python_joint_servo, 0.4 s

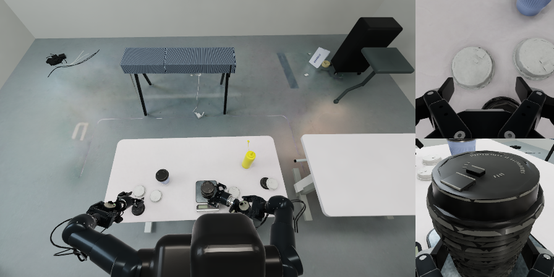R joints 53 -12 -29 70 71 32 11, 349 -12 65, 46 78 -44, 86 -50 0, 84. L joints -49 55 25 -68 -90 -10 13, 331 433 47, 48 -22 -85, -42 -91 0, 87. Camera 56 4 1252, 49 -1 -87, -2 -100 1
right.servo_j([0.925, -0.217, -0.512, 1.215, 1.247, 0.551, 0.195])
right.gripper.move(0.084)
left.servo_j([-0.852, 0.953, 0.431, -1.184, -1.569, -0.174, 0.225])
left.gripper.move(0.087)

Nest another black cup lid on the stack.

right.gripper.move(0.078)
left.servo_j([-0.846, 1.062, 0.486, -1.325, -1.469, -0.216, 0.198])
